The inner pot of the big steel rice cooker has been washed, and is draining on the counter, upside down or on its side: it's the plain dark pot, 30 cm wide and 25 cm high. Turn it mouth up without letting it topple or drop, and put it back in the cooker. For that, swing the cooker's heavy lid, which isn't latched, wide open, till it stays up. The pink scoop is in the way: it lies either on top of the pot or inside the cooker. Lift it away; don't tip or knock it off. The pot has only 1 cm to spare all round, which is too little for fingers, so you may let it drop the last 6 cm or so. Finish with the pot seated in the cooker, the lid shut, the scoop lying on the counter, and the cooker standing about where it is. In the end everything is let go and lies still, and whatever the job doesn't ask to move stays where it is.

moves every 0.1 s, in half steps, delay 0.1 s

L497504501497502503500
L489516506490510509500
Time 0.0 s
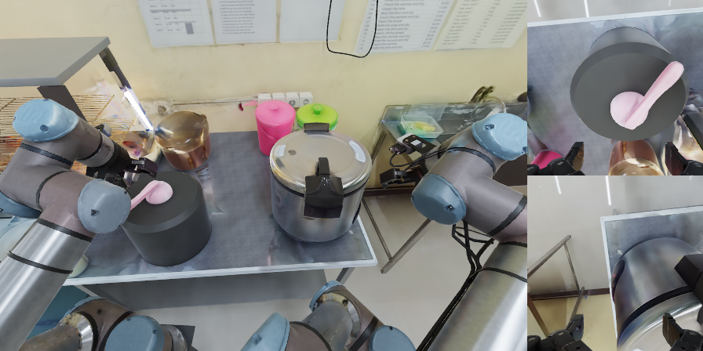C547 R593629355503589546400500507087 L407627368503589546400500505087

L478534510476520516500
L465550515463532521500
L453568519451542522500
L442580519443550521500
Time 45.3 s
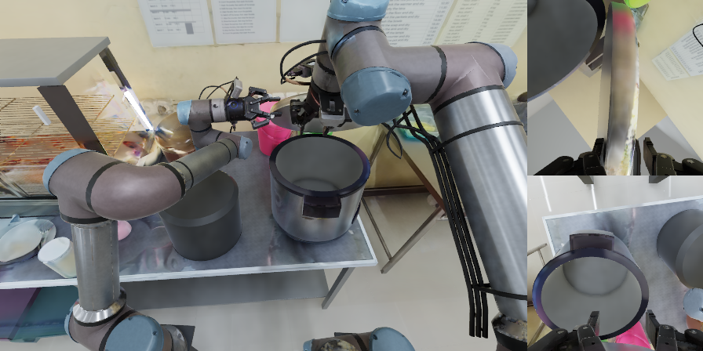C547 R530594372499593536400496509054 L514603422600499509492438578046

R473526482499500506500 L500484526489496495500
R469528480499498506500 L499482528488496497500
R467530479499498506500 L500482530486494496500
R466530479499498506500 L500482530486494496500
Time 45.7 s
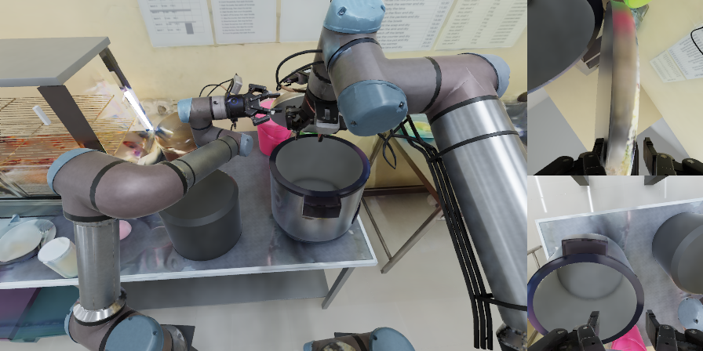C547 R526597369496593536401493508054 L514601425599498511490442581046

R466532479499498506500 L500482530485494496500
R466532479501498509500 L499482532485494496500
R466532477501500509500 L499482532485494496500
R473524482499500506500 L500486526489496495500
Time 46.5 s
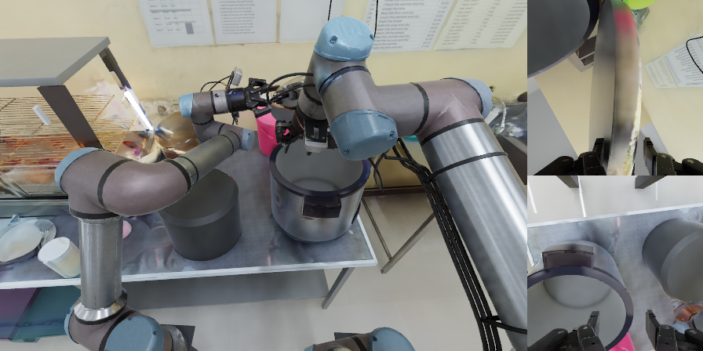C547 R519604364491593536401488507054 L515597432599495515485452586046

R466530479501498507500 L499486532486494496500
R466532479501498507500 L498486534485494496500
R466532477501498509500 L500486535485494496500
R466532477499498508500 L500486535485494496500
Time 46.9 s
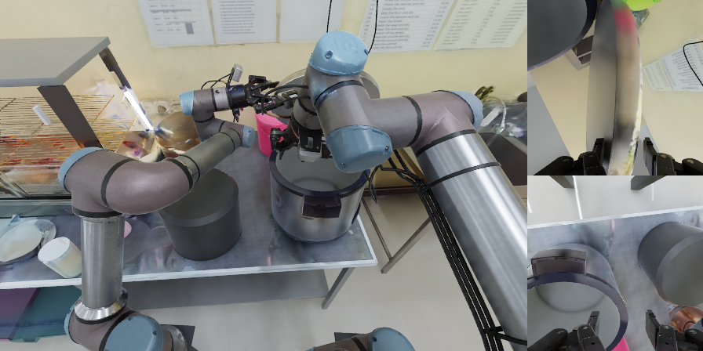C547 R516607362489593536401486507054 L515595435598495517483456588046

R473524482499500506500 L499490528488494497500
R473524482499500506500 L499490528488494497500
R473526482 L499492528488494497500
R469528480499498506500 L500492530486494496500
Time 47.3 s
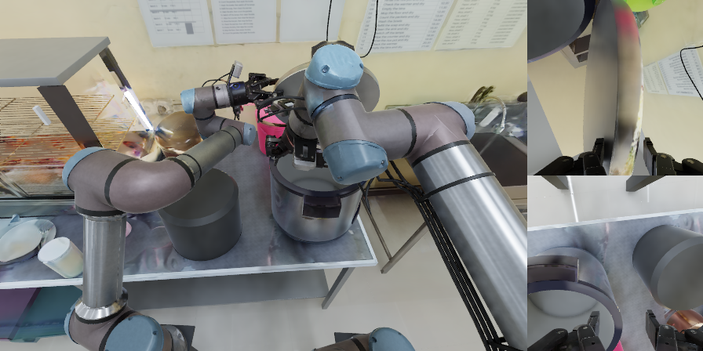C547 R512611359486592536402483506054 L515594438598494520480462590046

R467530479499498506500 L501492533486494496500
R466530479499498506500 L500492535486494498500
R466532477501498507500 L499490537486494498500
R466532477501498509500 L499490537484494497500
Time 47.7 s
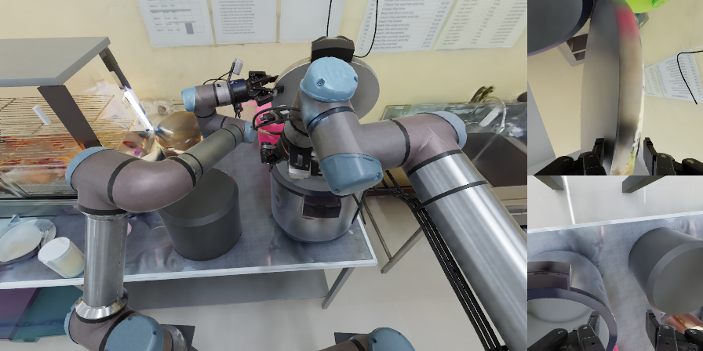C547 R508614357484592536402481505054 L516592442597494522477467592046

R466532477501498509500 L499490537484492497500
R473524482499500506500 L498494530488494497500
R473524482499500506500 L500494530488494497500
R471526481 L500496530488494497500
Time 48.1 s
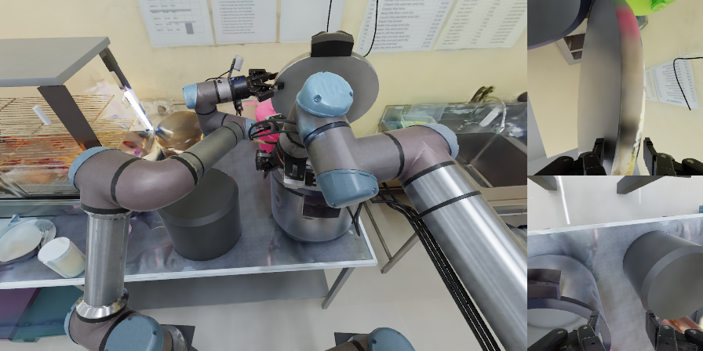C547 R505618354481591536403478505054 L516591446597494525475473593046

R469528480499498506500 L501496533486494498500
R467530479499498506500 L500496535486492498500
R466530479499498506500 L500496535486492498500
R466530477499498508500 L500496535486492498500
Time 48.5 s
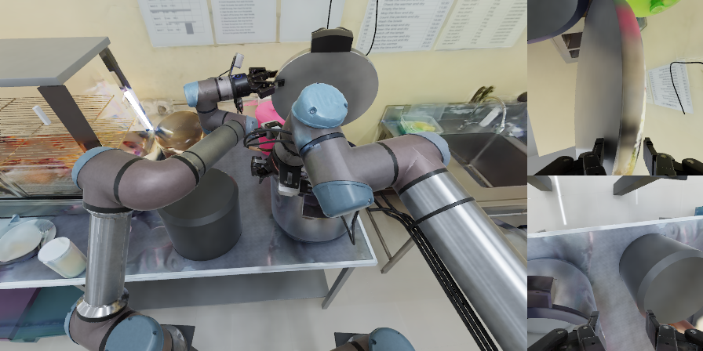C547 R501621352479591536403475504054 L516591449596494527472478594046

R466532477499498508500 L502496536486492498500
R466532477499498508500 L502496536484494497500
R473526482499500506500 L501496529487494499500
R473524482 L501498529487494499500
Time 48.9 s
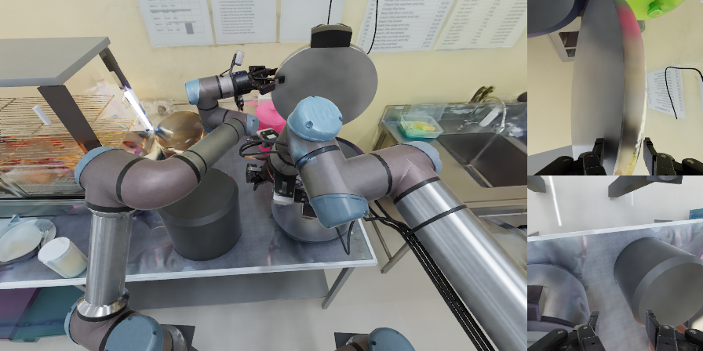C547 R497624350476590535404473504054 L516590453595495531469484594046

R473526482499500506500 L500498530487494499500
R469528480499498506500 L502498531486494498500
R468530478501498507500 L503500534486494498500
R466530477501498507500 L502500536486494498500
